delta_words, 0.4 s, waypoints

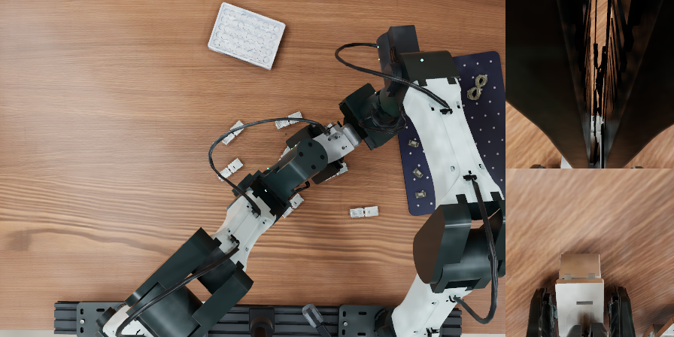R 172 855 70, -35 90 -27, 57 -3 -82, 5. L 156 881 62, 66 58 47, 58 -1 -81, 24. Camera 894, -1 100 0, 100 1 0

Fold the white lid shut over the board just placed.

R left 4 down 32 near 5 tipaway 0 close 1 L left 3 up 26 tipaway 1 tipright 1 open 14
